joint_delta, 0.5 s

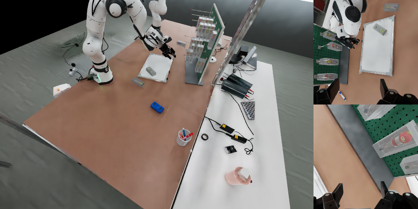R joints 31 24 15 -118 -106 155 60, 494 -45 159, 71 25 -66, 71 -26 66, 72. L joints -105 -24 -3 -124 40 95 -35, 38 81 497, 62 -19 -76, -78 -27 -57, 75. Camera 851 -1152 876, -24 55 -80, 88 47 6

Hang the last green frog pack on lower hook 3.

R496415505387703523094499 L500500500500500500500501
